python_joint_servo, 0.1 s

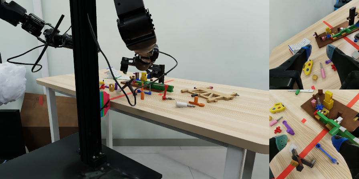R joints -5 23 -29 86 23 22 -17, 262 -21 83, 50 66 -56, 69 -69 -21, 94. L joints 59 -31 3 118 4 13 -19, 186 155 195, 94 -25 -23, -33 -86 -39, 33. Camera -400 -547 230, 75 61 -25, 63 -77 0
right.servo_j([-0.087, 0.408, -0.504, 1.505, 0.407, 0.389, -0.303])
right.gripper.move(0.094)
left.servo_j([1.030, -0.536, 0.055, 2.053, 0.077, 0.218, -0.323])
left.gripper.move(0.033)

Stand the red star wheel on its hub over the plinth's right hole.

left.servo_j([0.999, -0.593, 0.034, 1.985, 0.151, 0.231, -0.428])
